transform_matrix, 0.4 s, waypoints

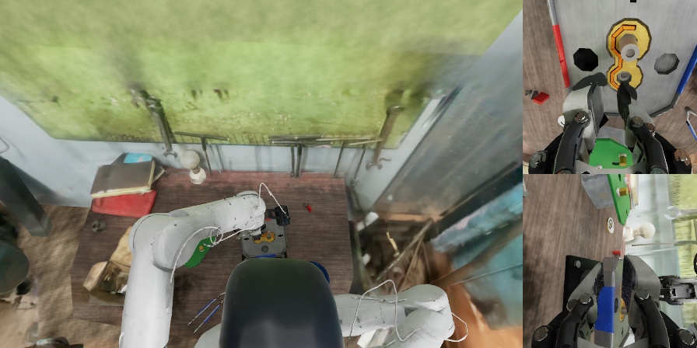R 278 29 123, 51 82 -26, 35 7 93, 19. L 438 13 125, 6 -13 -99, -98 -17 -4, 11. Camera 78 20 1211, 49 -1 -87, 1 -100 2
right matrix: -0.783 0.349 0.514 0.278 0.570 0.074 0.818 0.029 0.247 0.934 -0.257 0.123; gripper: 0.019
left matrix: 0.163 -0.984 0.064 0.438 -0.977 -0.170 -0.126 0.013 0.135 -0.042 -0.990 0.125; gripper: 0.011

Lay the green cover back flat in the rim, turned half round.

right matrix: -0.799 0.277 0.534 0.282 0.570 0.066 0.819 0.062 0.192 0.959 -0.210 0.117; gripper: 0.018
left matrix: 0.255 -0.964 0.077 0.431 -0.955 -0.263 -0.138 0.038 0.153 -0.038 -0.987 0.140
